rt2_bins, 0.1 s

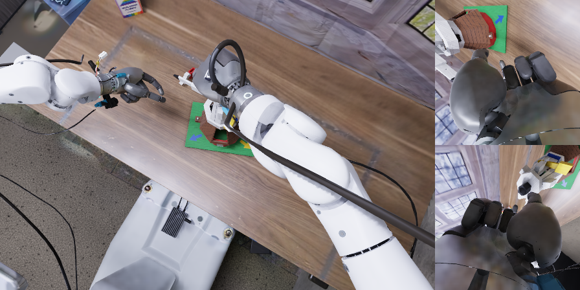R 552 -10 385, 40 -1 -92, -46 -87 -19, 37, tips -39 -143 238, -36 -189 239, -13 -152 139, 9 -147 136, 26 -157 126. L 529 175 171, 7 -76 -65, 50 59 -64, 36, tips -37 136 239, -37 181 239, -12 143 142, 9 141 144, 23 151 131. Camera 318 -134 956, 20 11 -97, 48 -88 0

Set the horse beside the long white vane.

0 128 126 129 140 136 125 147 128 128 128 128 128 128 128 128 128 128 128 128 128 128 128 134 130 123 135 117 134 161 128 128 128 128 128 128 128 128 128 128 128 128 128 128 128
